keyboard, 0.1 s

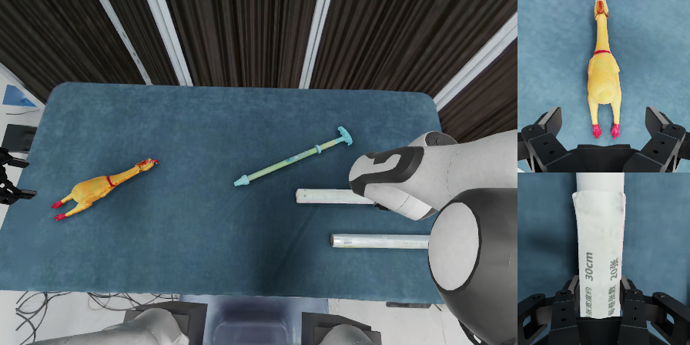R 354 813 257, -1 100 -1, -2 -1 -100, 36. L -579 642 249, 30 94 16, 49 0 -87, 85. Camera 844, -1 92 38, 100 1 0

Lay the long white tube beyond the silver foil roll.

R> x36
